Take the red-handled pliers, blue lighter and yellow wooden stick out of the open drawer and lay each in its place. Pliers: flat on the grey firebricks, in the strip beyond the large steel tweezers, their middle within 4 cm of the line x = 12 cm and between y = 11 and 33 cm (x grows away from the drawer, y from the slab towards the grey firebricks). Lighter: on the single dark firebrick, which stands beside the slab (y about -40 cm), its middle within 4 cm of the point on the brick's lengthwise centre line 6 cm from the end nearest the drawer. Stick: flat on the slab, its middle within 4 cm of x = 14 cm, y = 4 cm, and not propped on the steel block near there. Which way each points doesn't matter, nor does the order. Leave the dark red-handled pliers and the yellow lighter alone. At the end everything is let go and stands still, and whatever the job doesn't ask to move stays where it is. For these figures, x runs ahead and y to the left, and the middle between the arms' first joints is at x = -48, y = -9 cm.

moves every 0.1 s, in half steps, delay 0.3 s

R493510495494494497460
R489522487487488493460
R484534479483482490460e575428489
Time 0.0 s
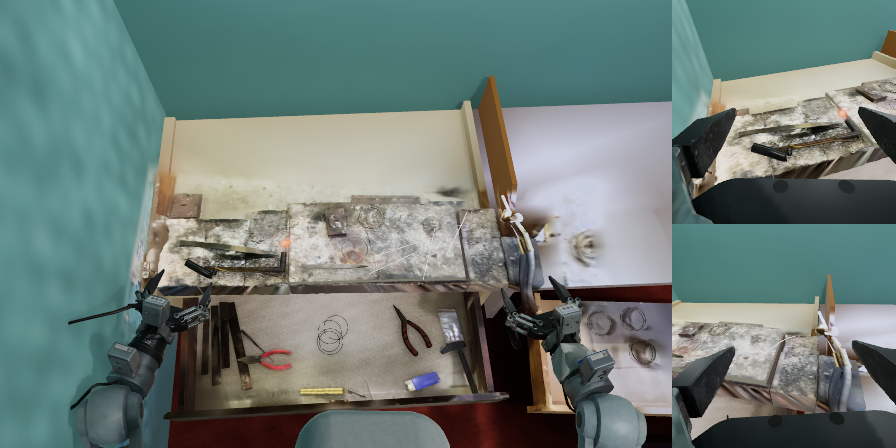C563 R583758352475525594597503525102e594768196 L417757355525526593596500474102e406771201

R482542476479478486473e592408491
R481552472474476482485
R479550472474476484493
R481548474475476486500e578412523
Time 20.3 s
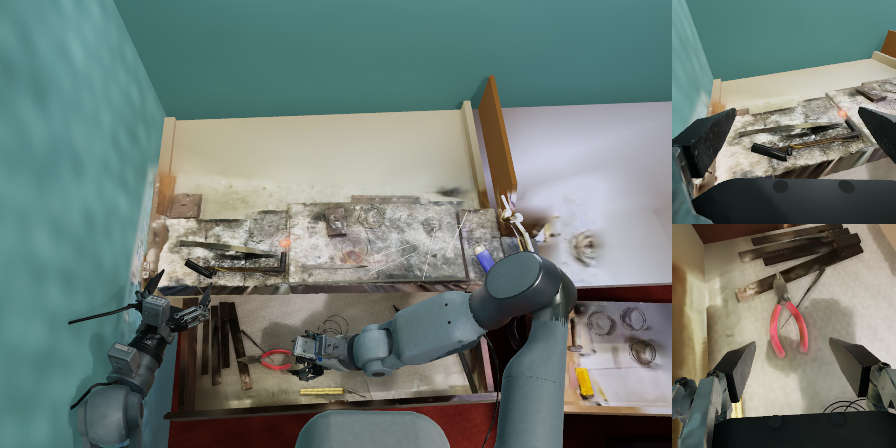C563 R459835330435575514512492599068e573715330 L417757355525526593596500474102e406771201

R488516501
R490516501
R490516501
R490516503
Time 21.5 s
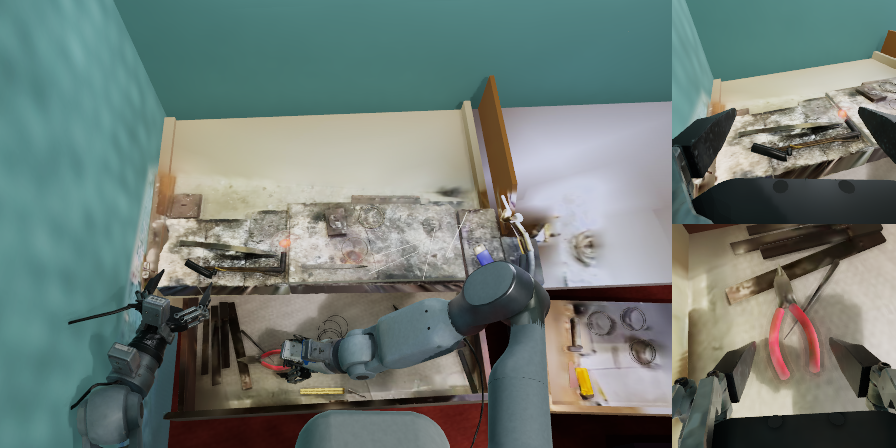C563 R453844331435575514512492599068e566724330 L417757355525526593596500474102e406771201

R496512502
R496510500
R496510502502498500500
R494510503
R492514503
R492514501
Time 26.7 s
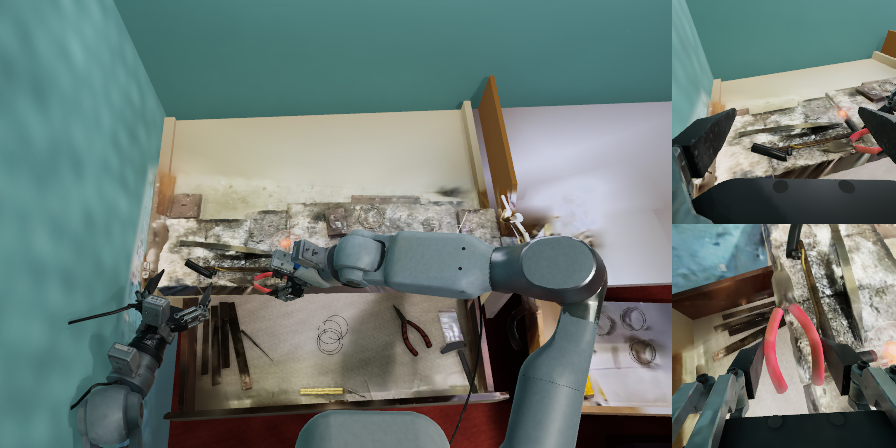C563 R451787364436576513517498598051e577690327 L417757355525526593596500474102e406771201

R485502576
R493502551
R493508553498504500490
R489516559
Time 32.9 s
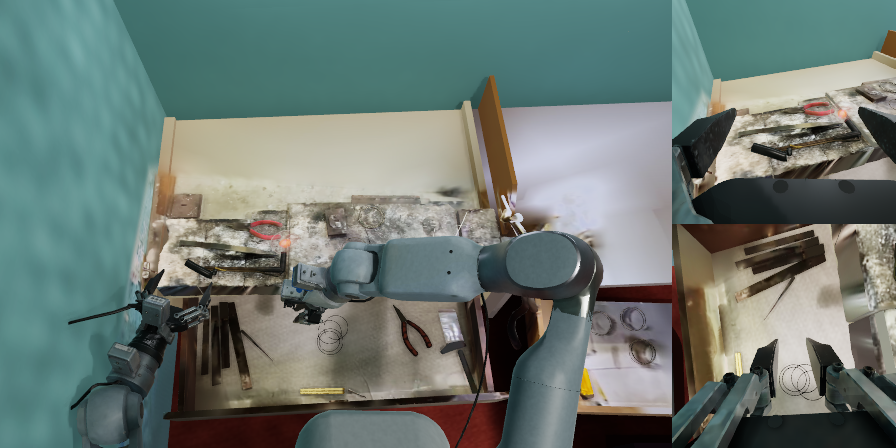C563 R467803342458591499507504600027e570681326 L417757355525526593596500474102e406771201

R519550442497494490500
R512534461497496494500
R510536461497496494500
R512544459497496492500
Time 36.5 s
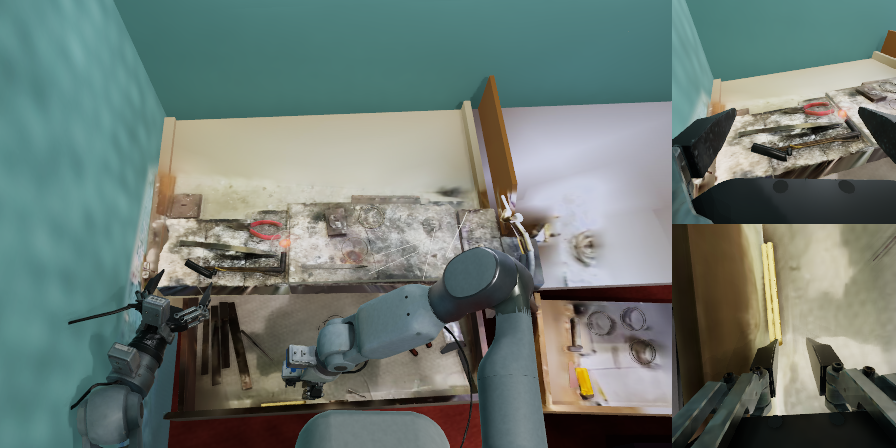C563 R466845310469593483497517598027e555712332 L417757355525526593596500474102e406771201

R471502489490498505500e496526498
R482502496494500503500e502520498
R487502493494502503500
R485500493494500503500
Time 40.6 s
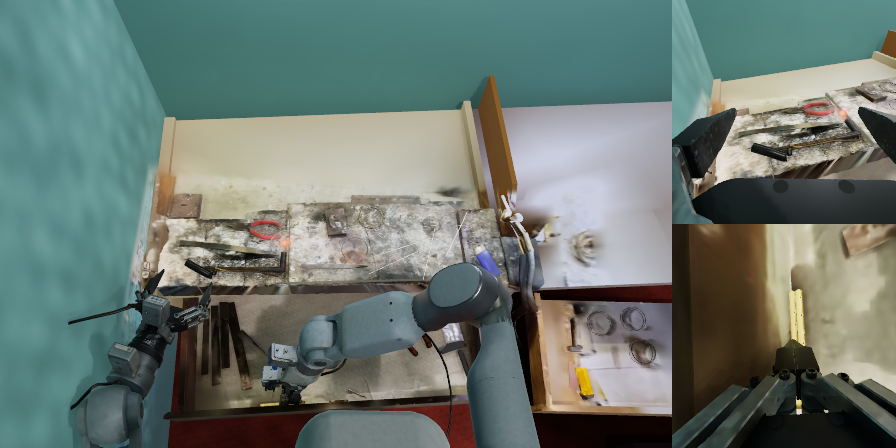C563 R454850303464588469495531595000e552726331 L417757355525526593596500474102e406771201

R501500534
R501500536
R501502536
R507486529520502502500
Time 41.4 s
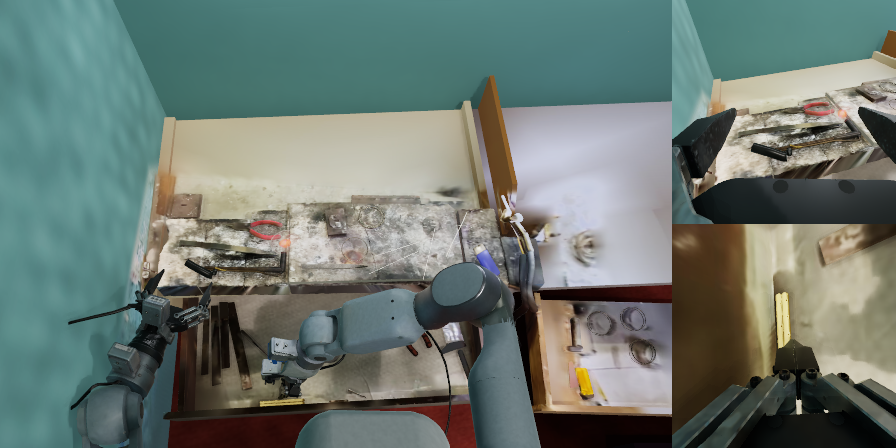C563 R455848309463591480496520598000e553725331 L417757355525526593596500474102e406771201

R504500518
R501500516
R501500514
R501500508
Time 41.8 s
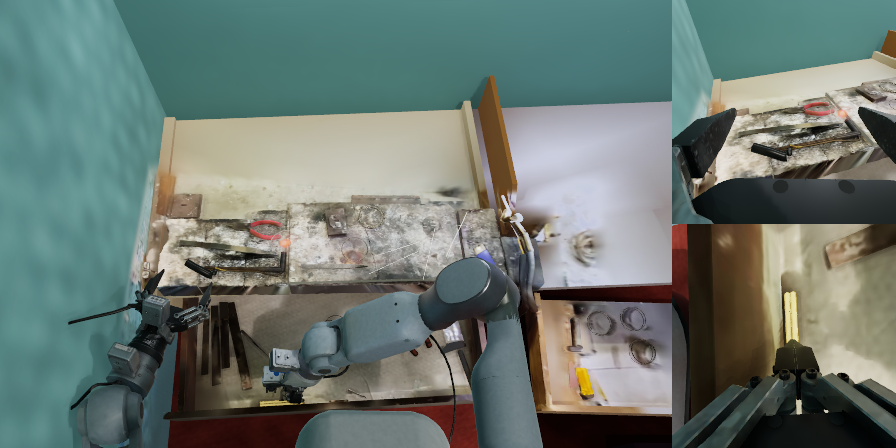C563 R455846307462591481494518598000e554722332 L417757355525526593596500474102e406771201

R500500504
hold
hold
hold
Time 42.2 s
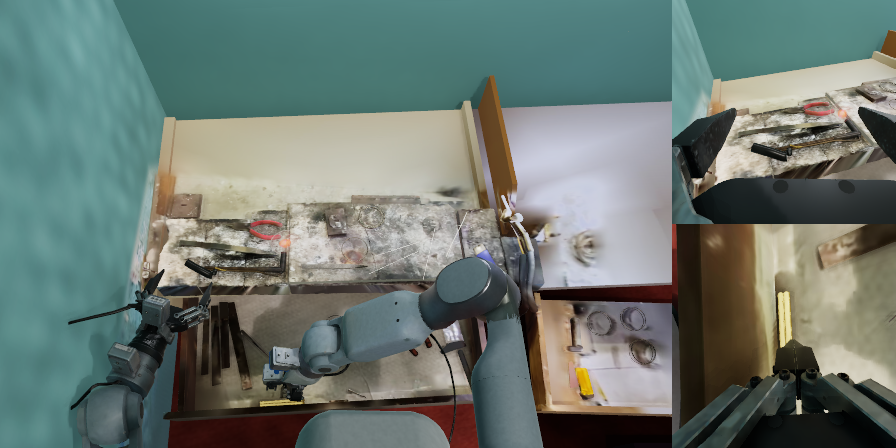C563 R455846308462591482495517598000e555722332 L417757355525526593596500474102e406771201

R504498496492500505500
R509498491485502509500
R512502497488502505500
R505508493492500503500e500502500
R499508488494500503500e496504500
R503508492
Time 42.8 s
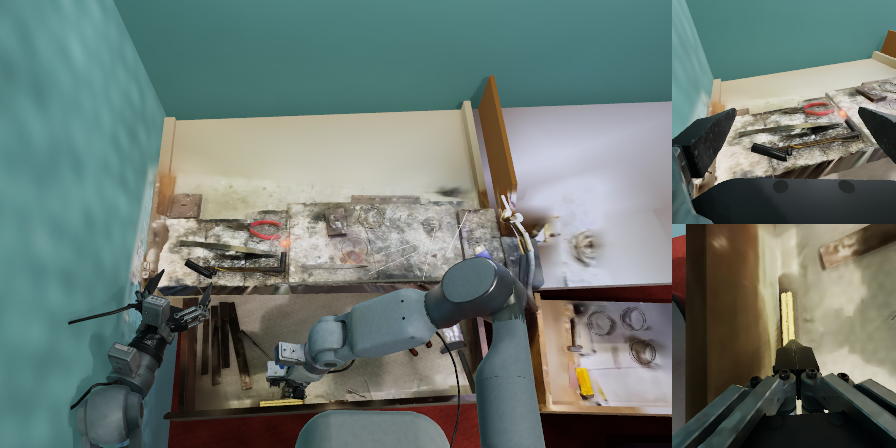C563 R456846308459588477495523597000e557722331 L417757355525526593596500474102e406771201

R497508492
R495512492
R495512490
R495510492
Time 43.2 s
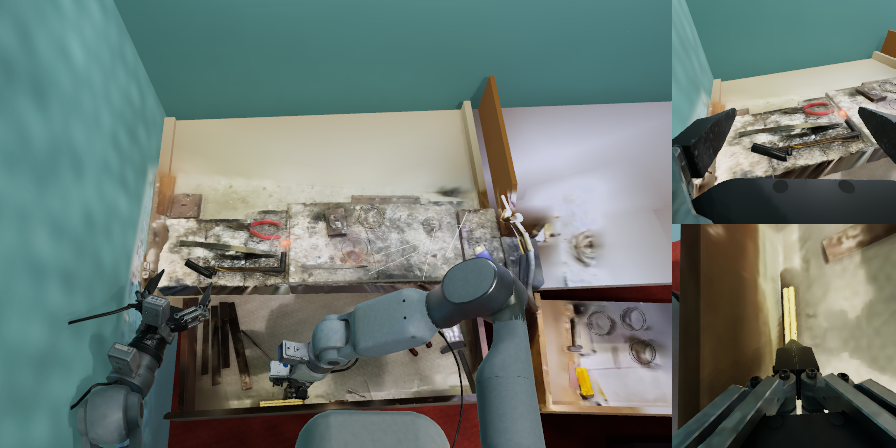C563 R456847307458587475495525597000e557723331 L417757355525526593596500474102e406771201

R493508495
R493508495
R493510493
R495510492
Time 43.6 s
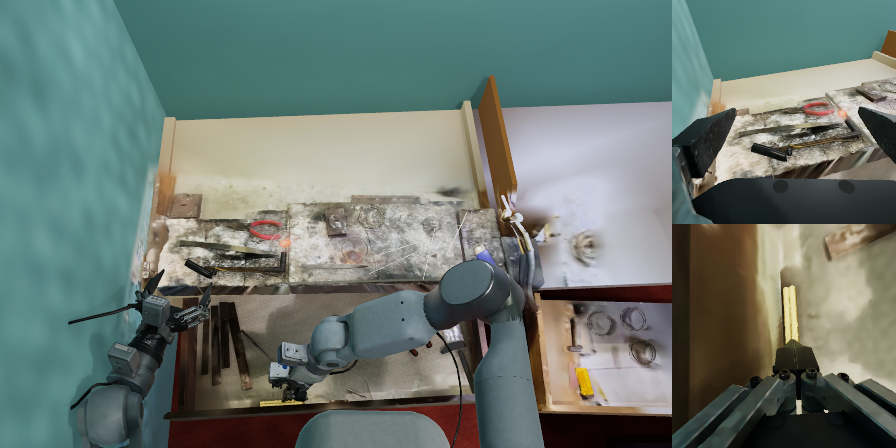C563 R455849306458587475495526597000e556724331 L417757355525526593596500474102e406771201

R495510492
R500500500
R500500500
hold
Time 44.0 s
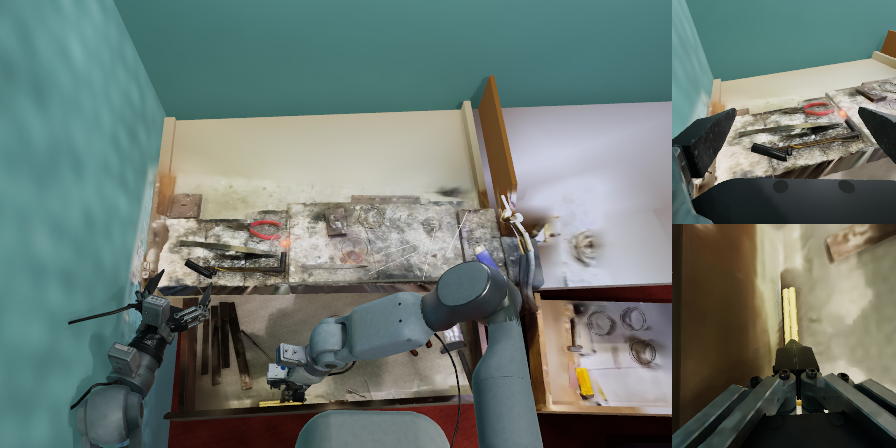C563 R454850306457587475495526596000e555725331 L417757355525526593596500474102e406771201

hold
R500502500
R500504500
R501502506
R501502510
R499502516
R500502518
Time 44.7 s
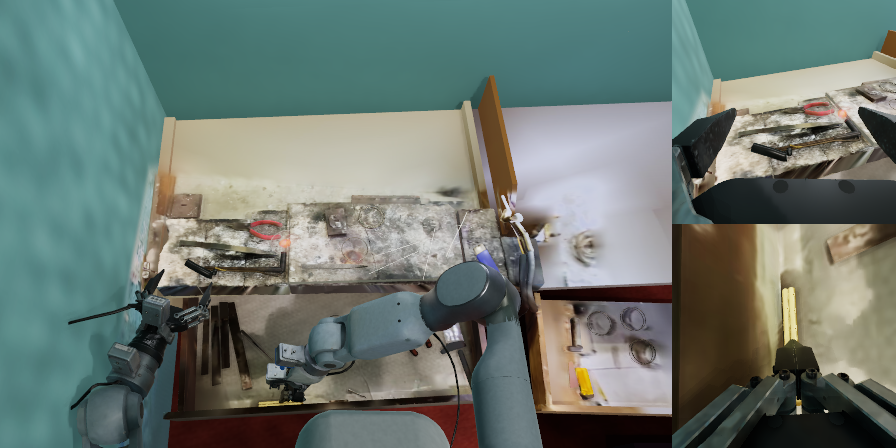C563 R454850306458587474495526596000e555725331 L417757355525526593596500474102e406771201

R500502520
R502502518
R507486507514500497500
R508468495526498496500
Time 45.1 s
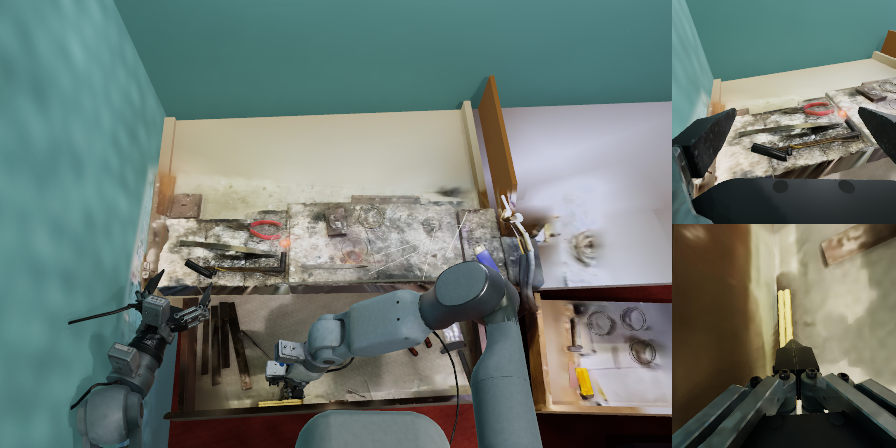C563 R454850308457587474495526596000e554724331 L417757355525526593596500474102e406771201

R502470484516498499500
R499486484
hold
hold
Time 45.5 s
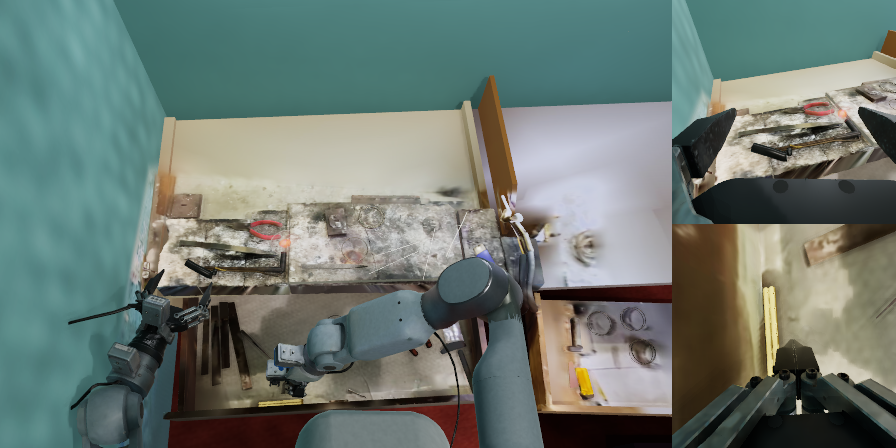C563 R455846309460590485495515599000e555722332 L417757355525526593596500474102e406771201

hold
R497500490488498501500
R494500480478496502500
R492506481474498500500
R492510475474500498500
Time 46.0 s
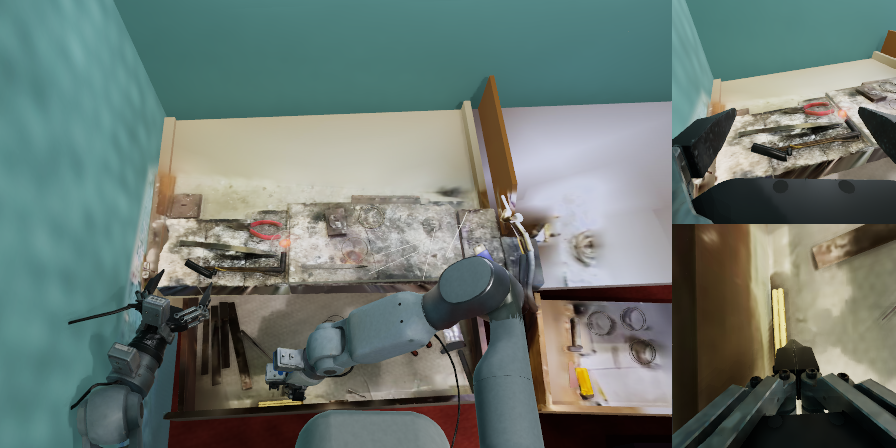C563 R455846308460590481494518598000e555721332 L417757355525526593596500474102e406771201

R492514483478500500500
R493516489484500499500
R496518496492500499500
R496516496
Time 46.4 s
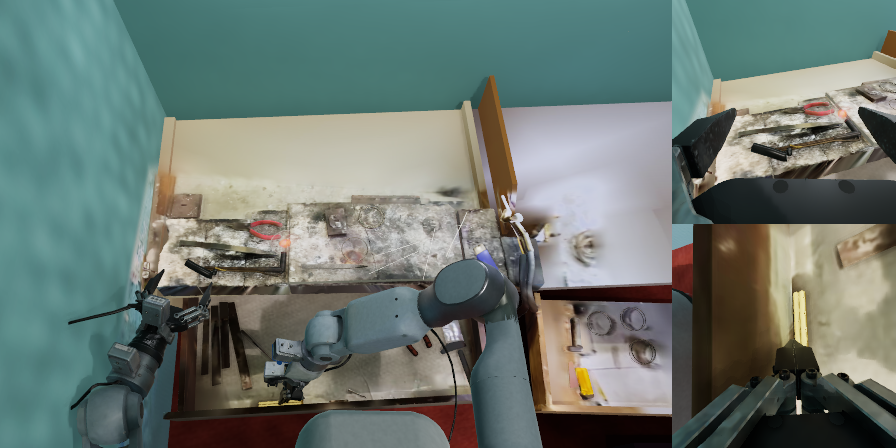C563 R454847303460584465493536593000e553724331 L417757355525526593596500474102e406771201

R498512496
R496508496
R496506496
R498504498
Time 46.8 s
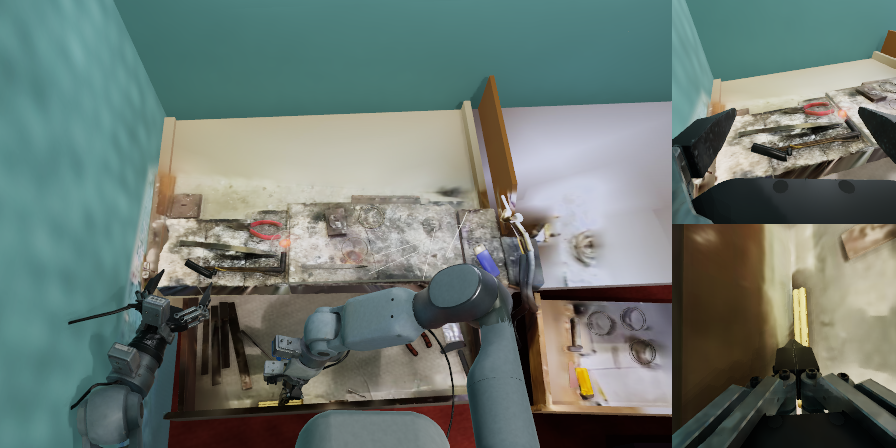C563 R453850303460584462494539592000e552727330 L417757355525526593596500474102e406771201

R498502504504500502500
R497500510508500501500
R497498512512500501500
R498496516516500502500
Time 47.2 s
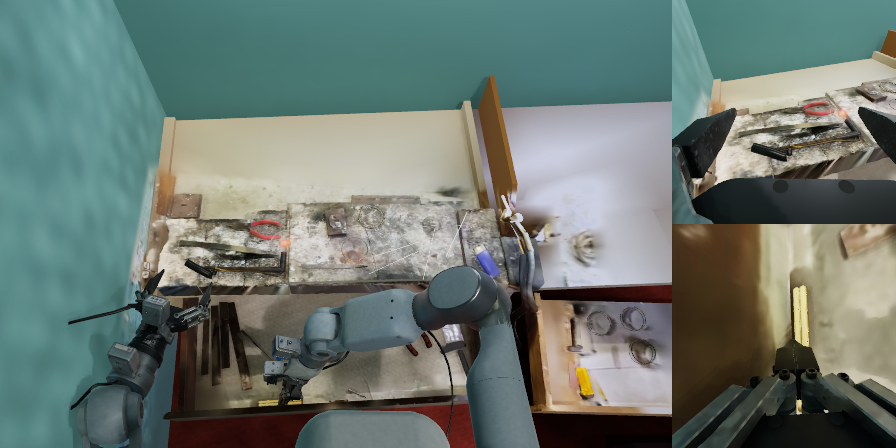C563 R453851304460584463494538592000e552728330 L417757355525526593596500474102e406771201

R499496514518500502500
R499496512518498502500e496480504
R497494506516498502500e494480505
R500494502516498501500
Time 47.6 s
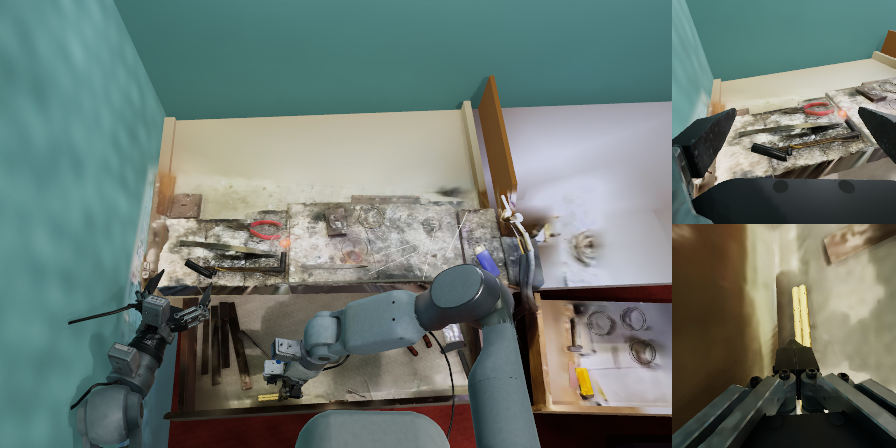C563 R453851308459587473494527596000e553727331 L417757355525526593596500474102e406771201

R504486498514498501500
R508478497512498501500
R517470508511500511500
R524466516508500521500
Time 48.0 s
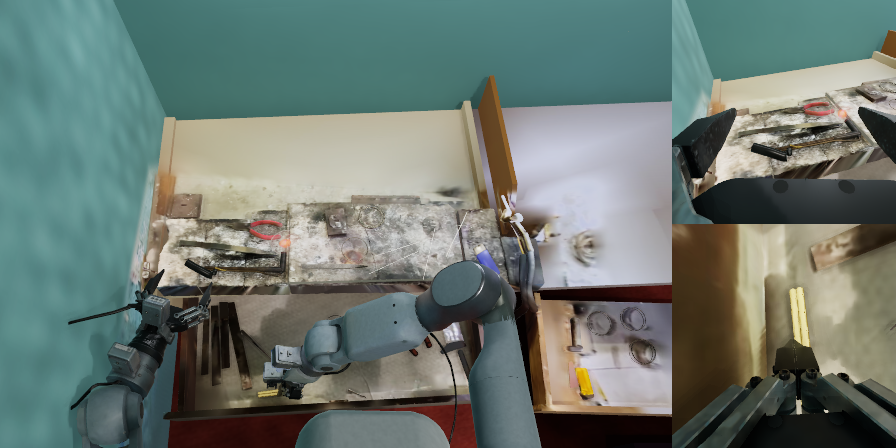C563 R453850309458589483493515599000e555723331 L417757355525526593596500474102e406771201

R523482512503500514500
R510496499
R497498492
R497498494
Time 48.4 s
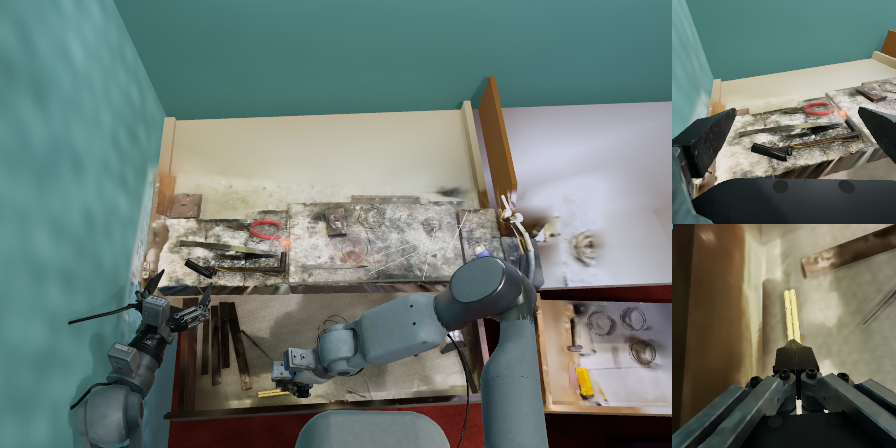C563 R457845313450586490493508599000e561721331 L417757355525526593596500474102e406771201

R498498496
R498498496
hold
hold
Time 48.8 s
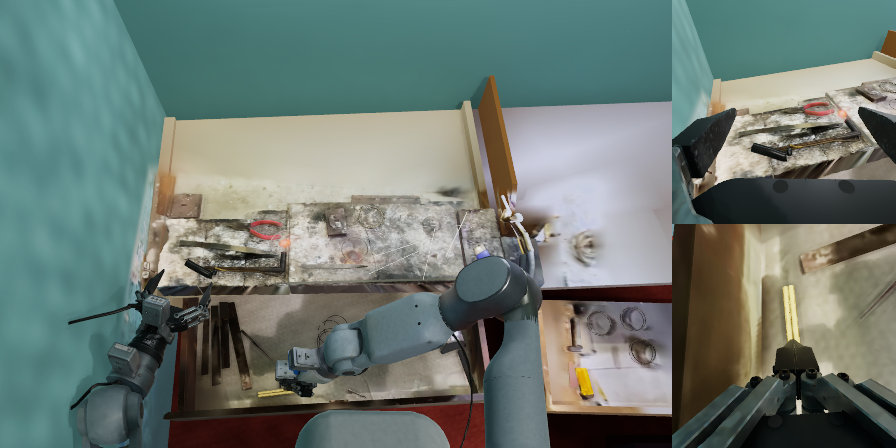C563 R457845312450586489493508599000e562720331 L417757355525526593596500474102e406771201

hold
R494504499502498500526
R492508499506494499526
R494510501506494499521
R496512500504496500506
R494514501504496500500e500522496
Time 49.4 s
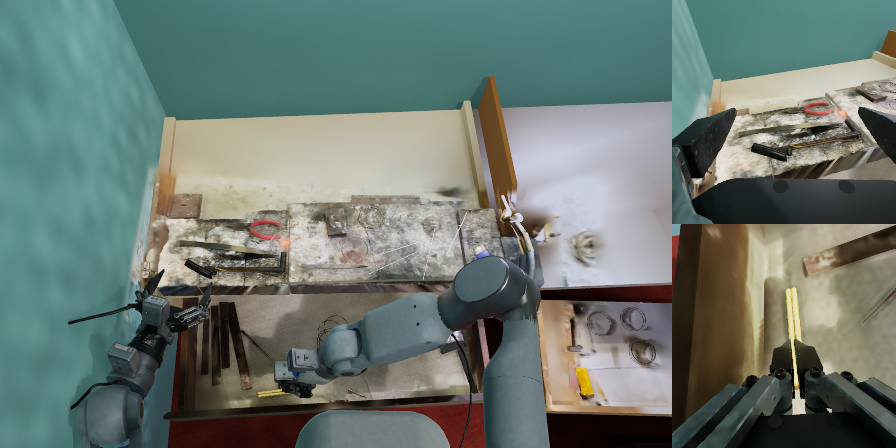C563 R455845312450586489490507599020e561721331 L417757355525526593596500474102e406771201

R494512501e504522496
R494510499
R494512503
R496512500
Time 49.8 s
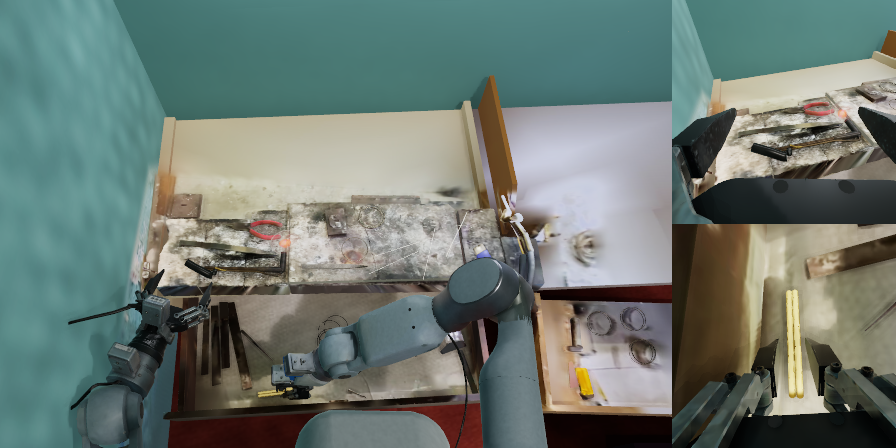C563 R454847311451586490487504599025e559722331 L417757355525526593596500474102e406771201

R498510498
R498510498
R496510498
R496512498
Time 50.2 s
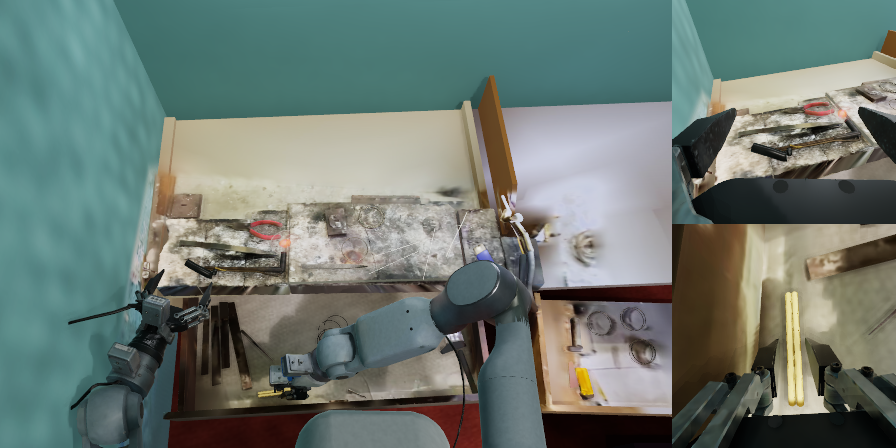C563 R453848312451586490487504599025e559725331 L417757355525526593596500474102e406771201

R498512498
R498512498
R498510498
R500500500
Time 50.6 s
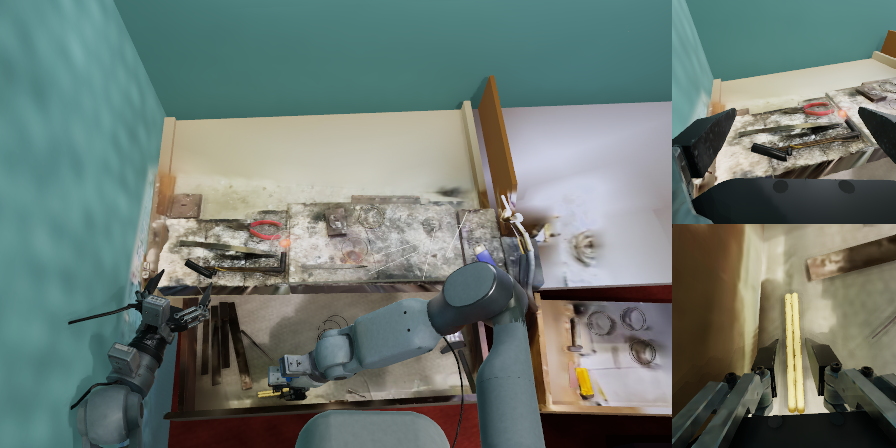C563 R452850312451586490487504599025e558726331 L417757355525526593596500474102e406771201

R500500500
hold
hold
R500504502
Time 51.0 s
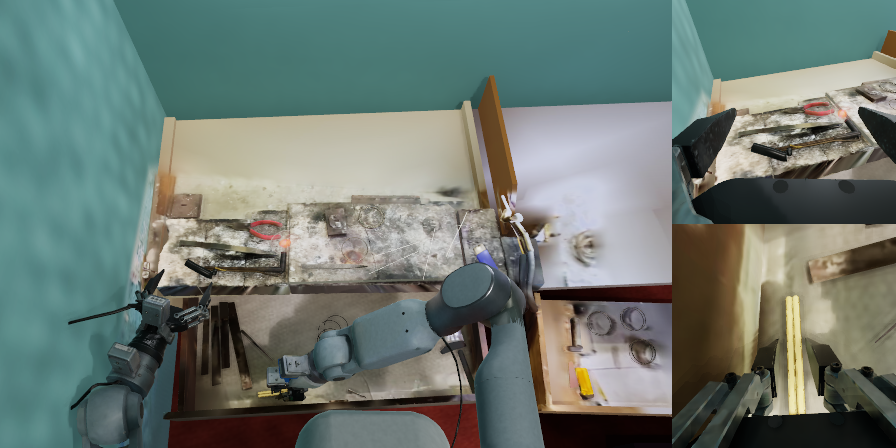C563 R451850311451586490487504599025e557726331 L417757355525526593596500474102e406771201

R500506502
R502504500
R502504500
R504504500
R504504500
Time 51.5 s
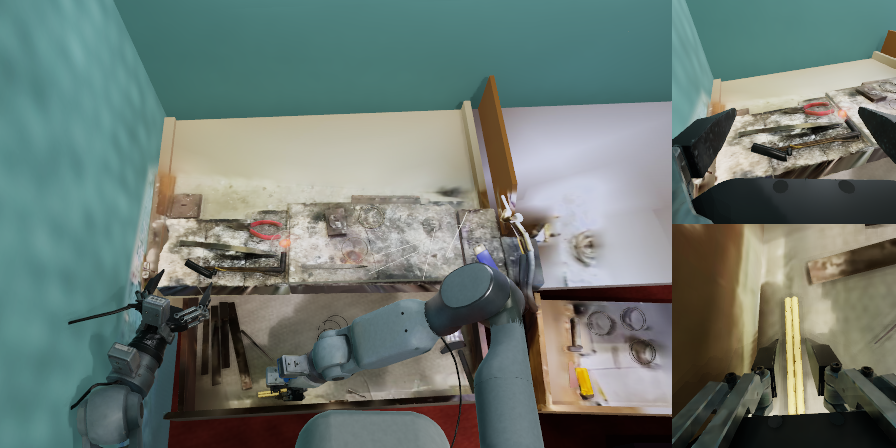C563 R451850312450586490487504599025e557726331 L417757355525526593596500474102e406771201

R504504500
R502504500
R502504500
R504504500
R504504500500500500475
R504504500500500500475
R502502500500500500484
R502502500500500500486
R502502500500500500486
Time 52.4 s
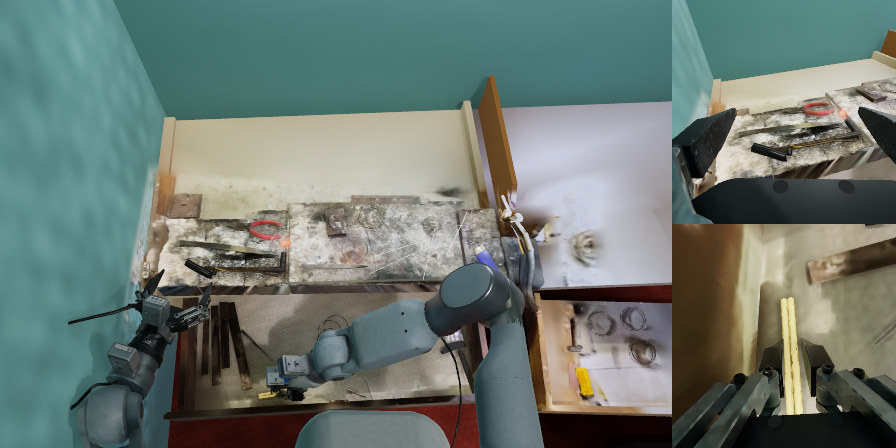C563 R451850312450586490487504599015e557726331 L417757355525526593596500474102e406771201

R502502500500500500486
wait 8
R510482501
R518462504
R527426512
R531402513
R517430508
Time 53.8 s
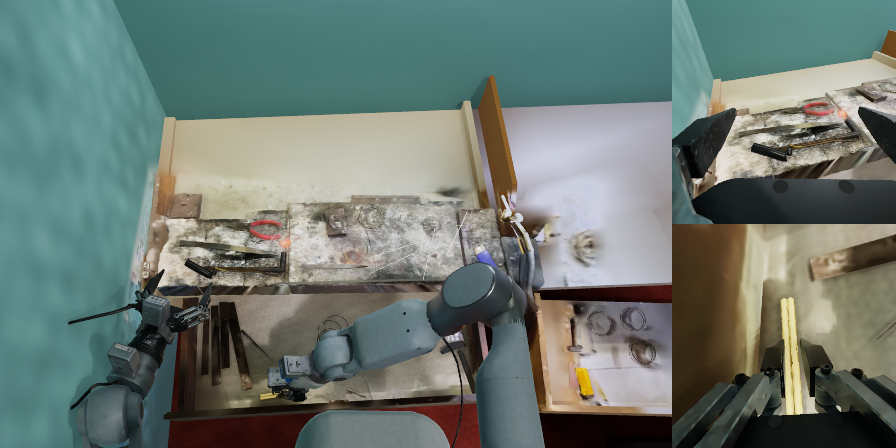C563 R454848312451587490487504599015e560723331 L417757355525526593596500474102e406771201

R500470502
R496494496
R496496498
R496496498
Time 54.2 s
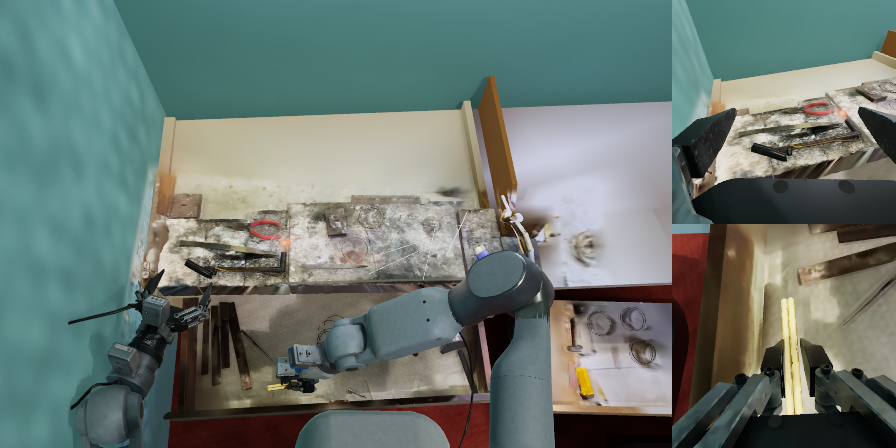C563 R458836314451586490487504599015e566715331 L417757355525526593596500474102e406771201

R496496498
R498496500
hold
hold
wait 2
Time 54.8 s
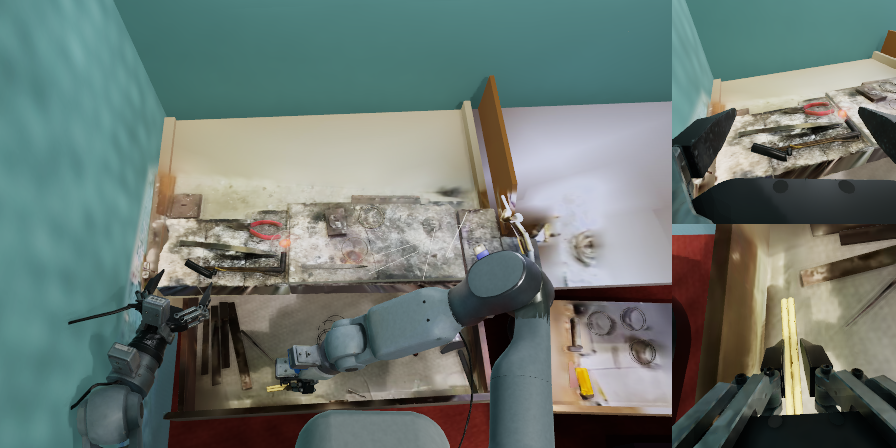C563 R458836313450586490487504599015e567714331 L417757355525526593596500474102e406771201

R501482514500510500490
R503464530500518500490
R507442550500528502490
R508430560498536502490
R508424564498538502490
R506422562500538502490e529456493
R506422562500538502490e520450494
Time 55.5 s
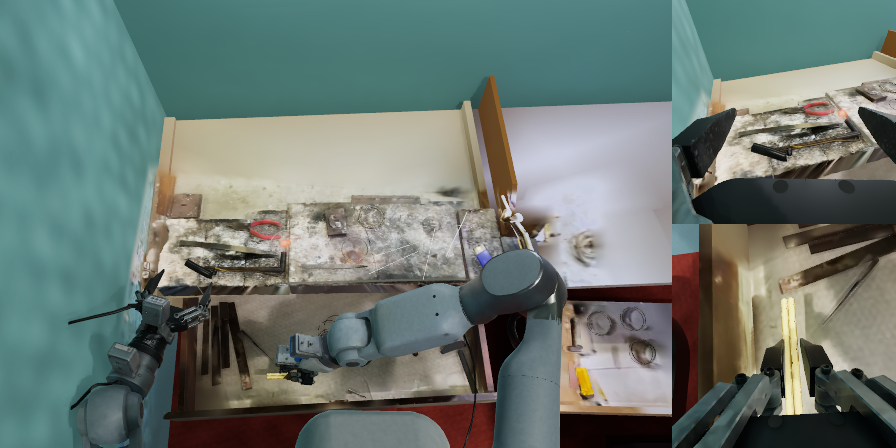C563 R459826322449586499507505600015e572711330 L417757355525526593596500474102e406771201

R506422562500536502490
R508424564500536502490
R508424564500536502490
R508422564500536502490e503448492
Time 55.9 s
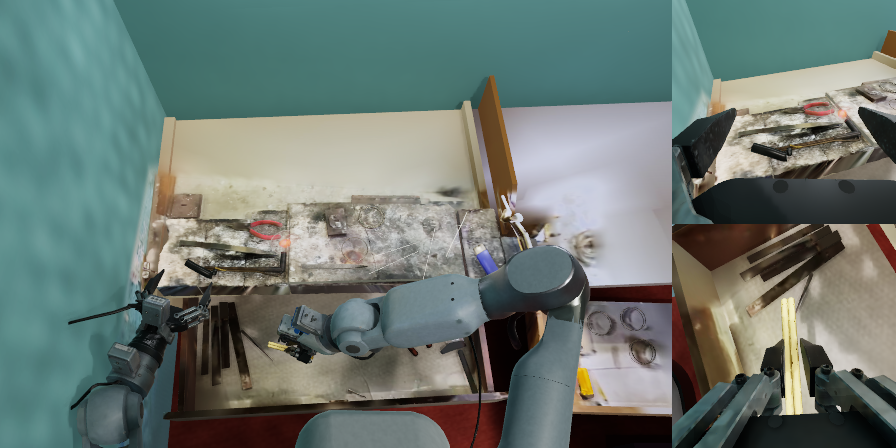C563 R460811334450586512534507594015e578703328 L417757355525526593596500474102e406771201

R508422566500538502490e497442492
R509428573502538500490
R509434575502536500490
R509448577502534502490
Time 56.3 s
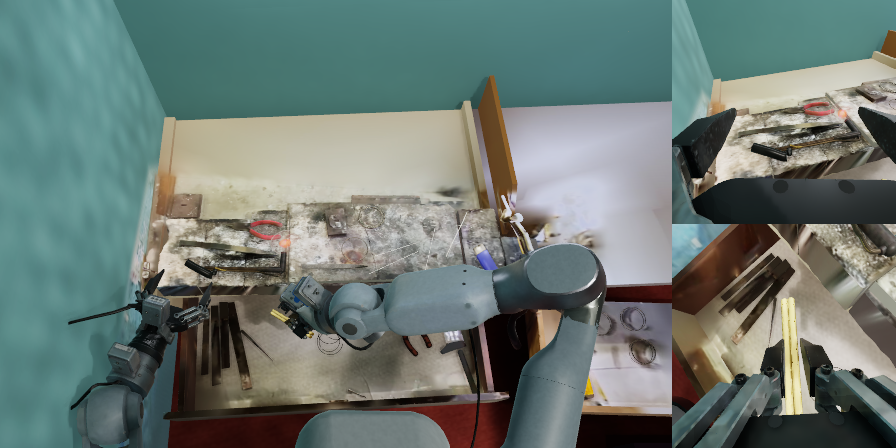C563 R462796347454585524559509580015e581696327 L417757355525526593596500474102e406771201

R509460575500532502490
R508474560500524500490
R506478564500524500490
R511486571500528500490
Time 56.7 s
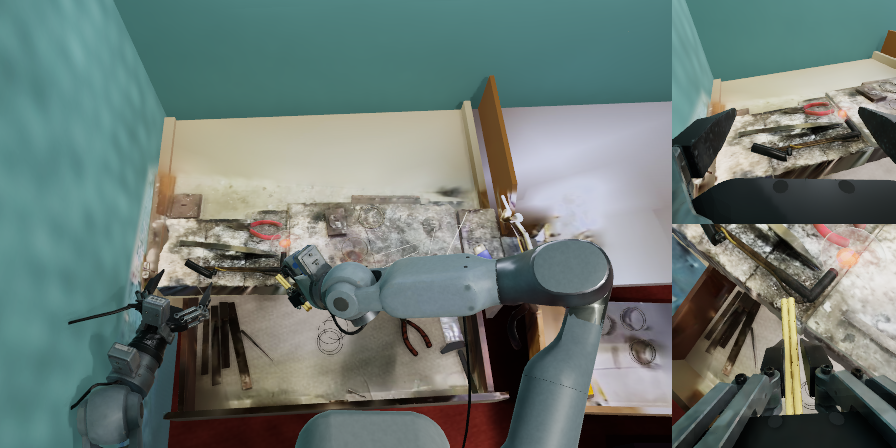C563 R465786361461586534577510564015e579690326 L417757355525526593596500474102e406771201

R510488569500526502490
R510498565500526502490
R510508569498528500490
R510510561498524500490e483542512
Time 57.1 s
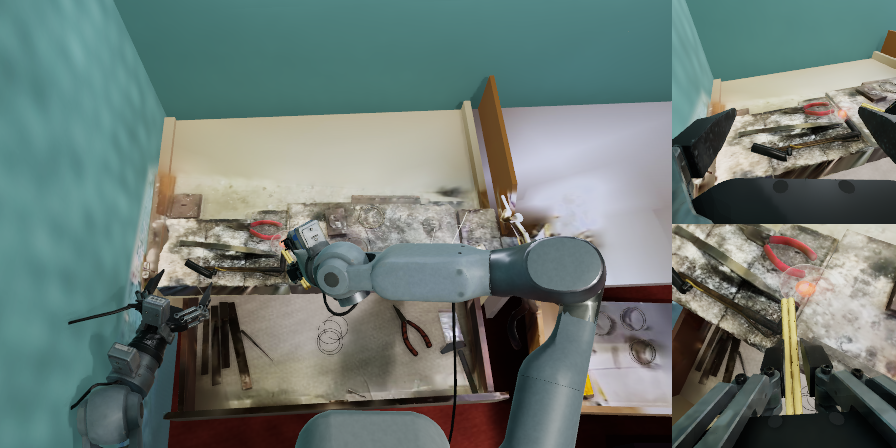C563 R466782374467585540586511549015e576690327 L417757355525526593596500474102e406771201

R510514565500526500490e485554513
R510522567498530502490
R507522558498526502490
R509526549498516500490
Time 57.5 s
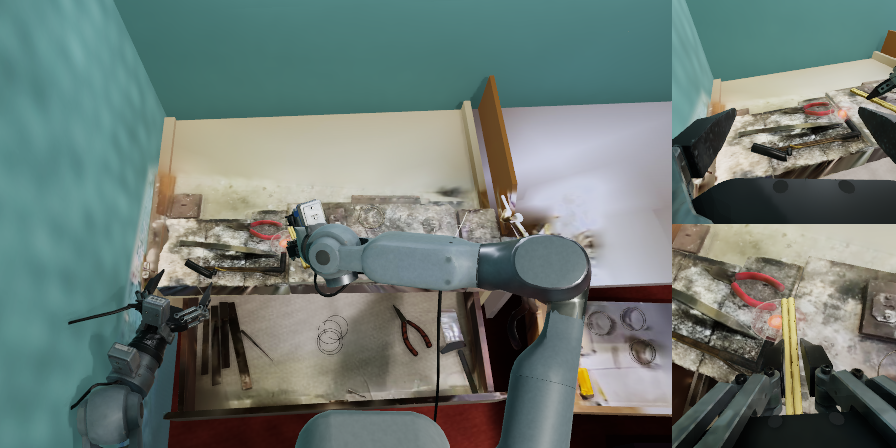C563 R468783387474585545594511533015e572695329 L417757355525526593596500474102e406771201

R508530539498506498490e490550505
R509530535500504498490e496554504
R506528526
R505518516
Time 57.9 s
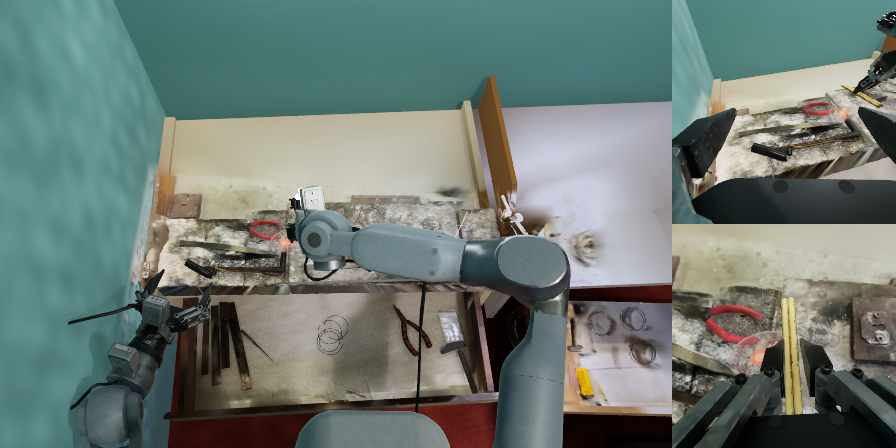C563 R469788397479585548597511522015e568701331 L417757355525526593596500474102e406771201

R501516508
R501520506
R503522506
R503520506
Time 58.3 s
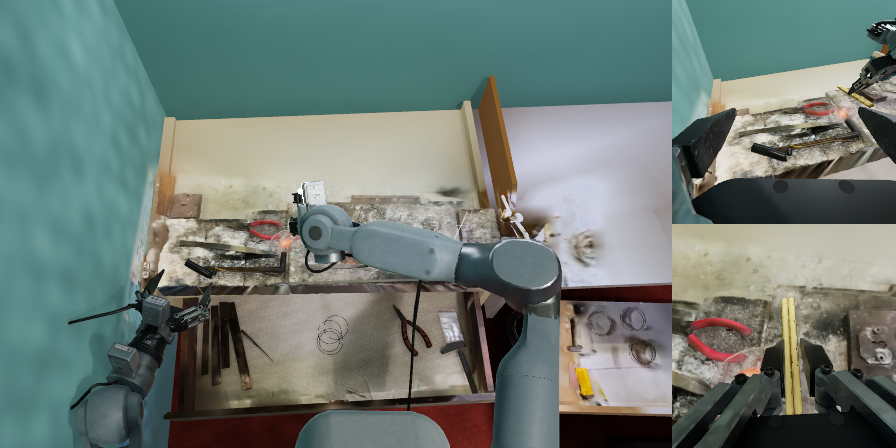C563 R470791401480585548597512520015e568707331 L417757355525526593596500474102e406771201

R502518504
R502520504
R502516504
R502510502
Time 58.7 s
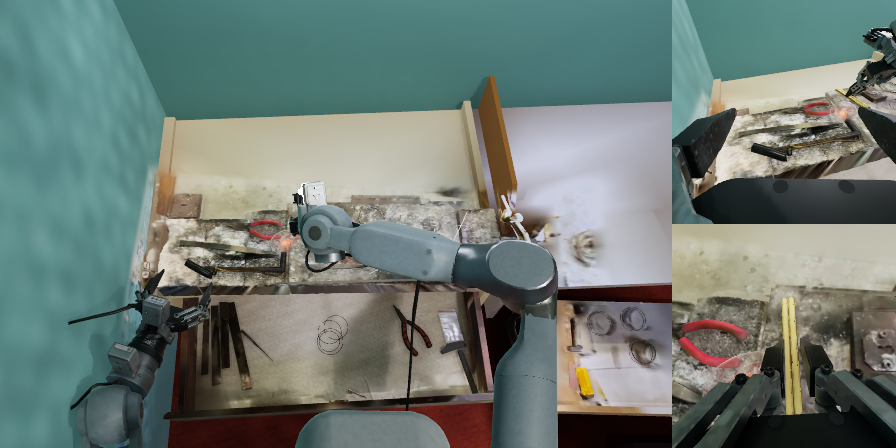C563 R470794402480585548597512520015e567708331 L417757355525526593596500474102e406771201

R502506500
R502504498
R502504498
R502504500
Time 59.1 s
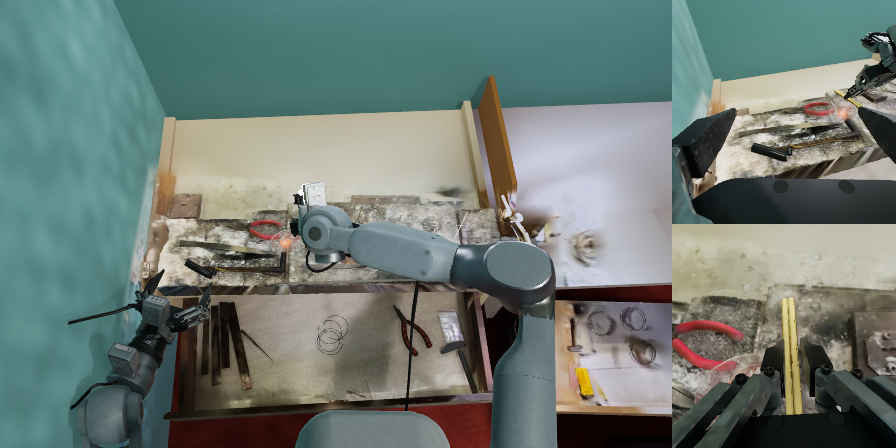C563 R470796402480586548597512520015e567709331 L417757355525526593596500474102e406771201

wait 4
R500498500500502500522
R500498500500502500522
R500484496500500500519
R503472494498500500506
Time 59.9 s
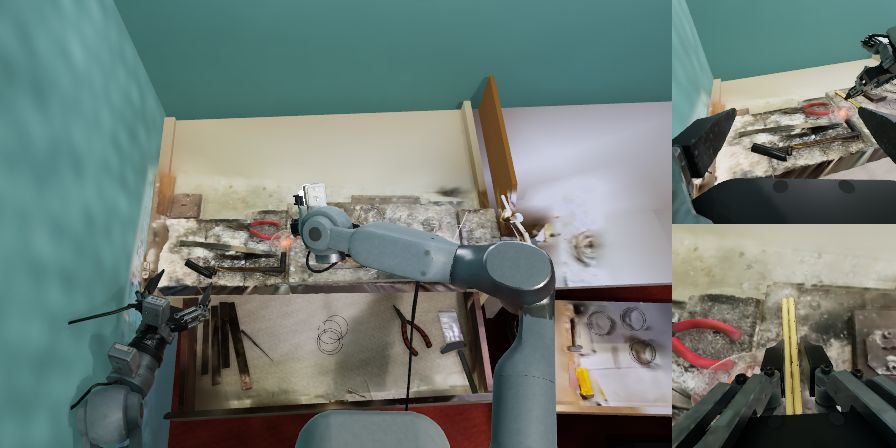C563 R470796402480586548597511520017e567709331 L417757355525526593596500474102e406771201

R507436487
R510410483
R506390479
R508386475e531470491
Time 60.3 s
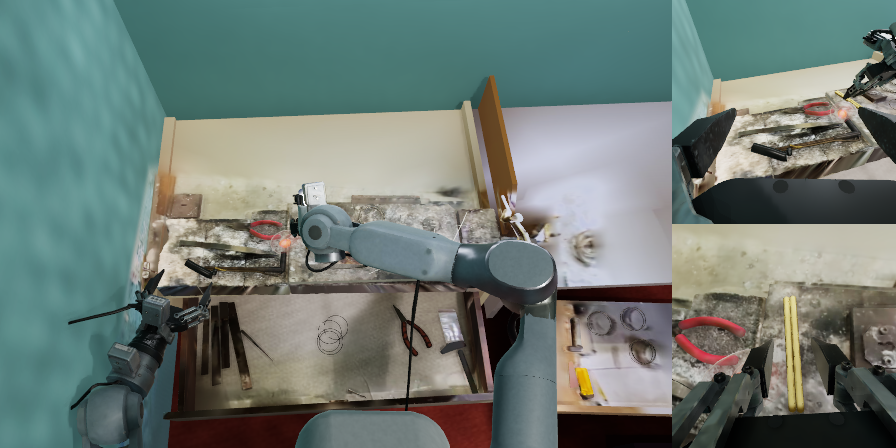C563 R471791400481587546598511519036e568706331 L417757355525526593596500474102e406771201

R506398479e527482491
R502414482
R501452490
R502478500
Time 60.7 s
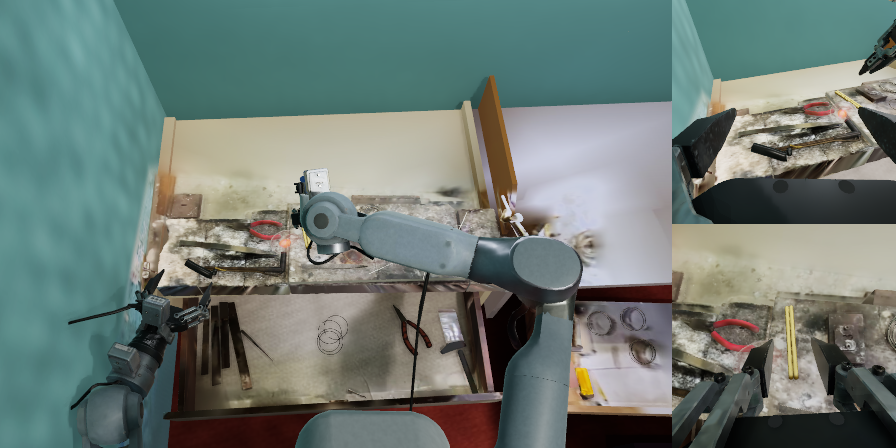C563 R473771396481586547598511519036e573700330 L417757355525526593596500474102e406771201

hold
hold
hold
hold
